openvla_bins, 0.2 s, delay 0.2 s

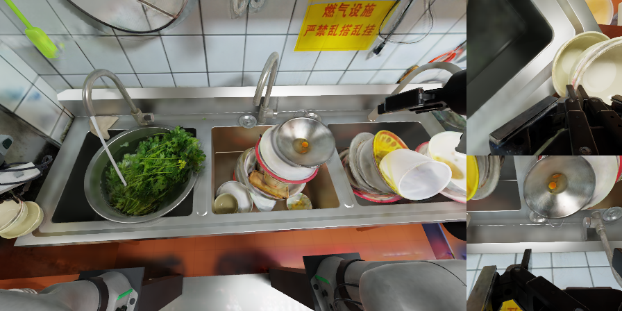R 375 -104 423, -7 -2 100, -100 4 -7, 88. L -667 133 574, -26 66 70, -53 51 -68, 6. Camera 937, 3 -50 -87

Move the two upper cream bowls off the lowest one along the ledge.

128 128 128 128 128 128 255 126 114 136 130 131 132 0
